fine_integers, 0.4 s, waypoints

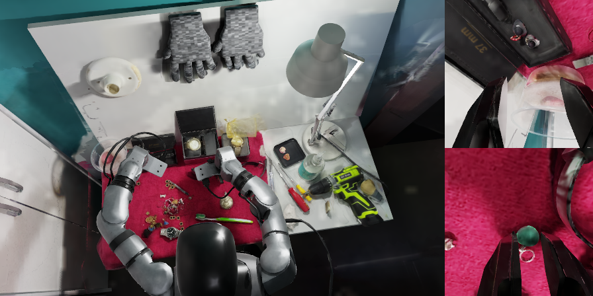R 333 -30 12, -4 14 -99, 98 21 0, 18. L 403 231 84, 34 19 -92, -82 54 -19, 44. Camera 3 -24 1089, 38 -3 -93, -11 -99 -2
33326,-2956,1177,-18934,-23539,-1341,1820,40279,23149,8421,-13433,23893,-11,4445

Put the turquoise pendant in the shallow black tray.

33495,-4520,4514,-18972,-23509,-1239,448,40270,23161,8473,-13381,23964,-68,4536
